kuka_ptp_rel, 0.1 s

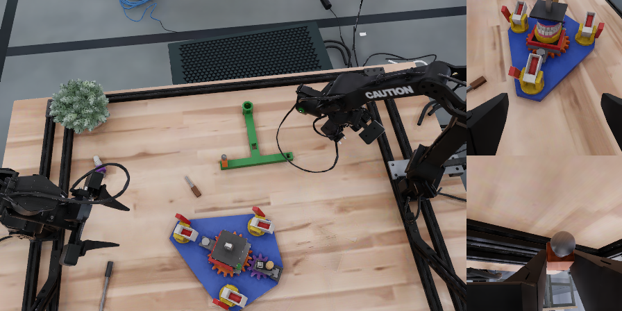R joints -36 95 47 -54 39 -65, 218 -359 60, 41 -51 -75, 83 55 7, 18. L joints -13 26 26 -35 0 0, -55 237 165, -19 -78 -60, -97 23 1, 69. Camera -247 8 884, 41 -3 -91, -10 -99 -2

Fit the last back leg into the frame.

R: PTP_REL {A1 0.10, A2 -2.70, A3 0.35, A4 0.29, A5 -4.19, A6 2.15}
R: GRIP(3.2)
L: GRIP(68.4)
